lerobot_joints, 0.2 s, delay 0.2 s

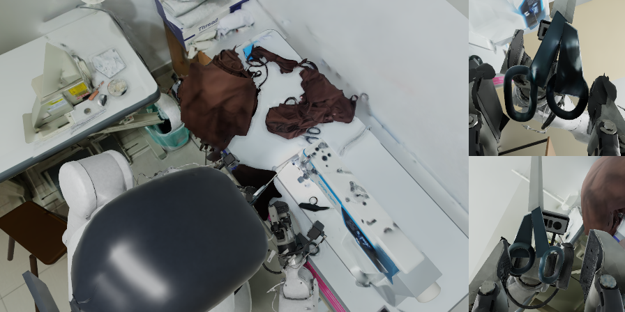R joints -68 -52 34 -88 7 -47 9, 345 16 172, 30 91 29, 54 9 -83, 61. L joints 115 -97 -95 -107 2 -36 -56, 305 76 170, 64 -75 16, -30 -5 95, 73. Camera 128 -78 1167, 20 28 -94, 82 -58 0
{"right_j1.pos": -67.7, "right_j2.pos": -51.7, "right_j3.pos": 33.8, "right_j4.pos": -88.4, "right_j5.pos": 7.1, "right_j6.pos": -46.8, "right_j7.pos": 8.7, "right_grip.pos": 51, "left_j1.pos": 114.5, "left_j2.pos": -96.7, "left_j3.pos": -95.1, "left_j4.pos": -107.0, "left_j5.pos": 1.7, "left_j6.pos": -35.8, "left_j7.pos": -56.3, "left_grip.pos": 61}

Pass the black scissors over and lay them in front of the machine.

{"right_j1.pos": -65.6, "right_j2.pos": -57.3, "right_j3.pos": 33.6, "right_j4.pos": -89.2, "right_j5.pos": 3.6, "right_j6.pos": -41.8, "right_j7.pos": 7.8, "right_grip.pos": 44, "left_j1.pos": 114.5, "left_j2.pos": -96.7, "left_j3.pos": -95.0, "left_j4.pos": -107.0, "left_j5.pos": 1.7, "left_j6.pos": -35.8, "left_j7.pos": -56.2, "left_grip.pos": 44}
